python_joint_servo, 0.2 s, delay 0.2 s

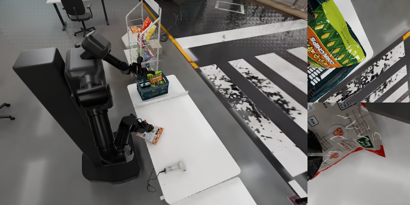R joints -5 -46 70 -115 52 49 24, 295 -137 68, 55 19 -81, 77 26 59, 5. L joints -9 63 -46 -113 108 -30 46, 480 366 208, 72 19 -67, 62 -61 49, 95. Camera 103 -732 1139, 22 61 -76, 94 -34 0
right.servo_j([-0.081, -0.807, 1.224, -2.013, 0.909, 0.861, 0.417])
right.gripper.move(0.005)
left.servo_j([-0.160, 1.106, -0.801, -1.972, 1.893, -0.527, 0.800])
left.gripper.move(0.095)

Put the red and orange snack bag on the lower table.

right.servo_j([-0.069, -0.845, 1.238, -2.023, 0.907, 0.817, 0.399])
right.gripper.move(0.020)
